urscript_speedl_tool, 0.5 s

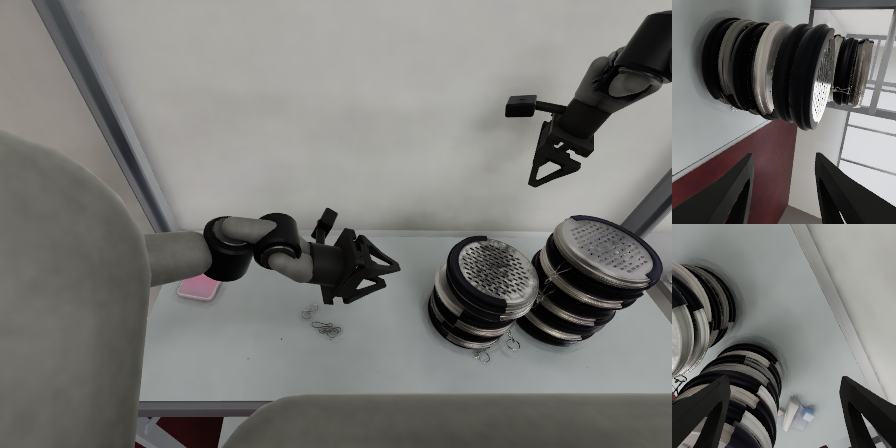R 373 348 492, -16 98 8, 48 0 88, 69. L 87 419 309, 89 42 17, 41 -91 10, 39. Base. Camera 618, 2 71 71, 100 -2 0

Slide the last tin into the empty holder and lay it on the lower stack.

speedl(in_tool([0.000, 0.000, 0.000, 0.00, 0.00, 0.00]), a=5) # right
rq_move(58) # right
speedl(in_tool([0.000, 0.013, -0.002, -0.02, -0.01, 0.02]), a=5) # left
rq_move(143) # left
set_base([0.000, 0.000, 0.000])
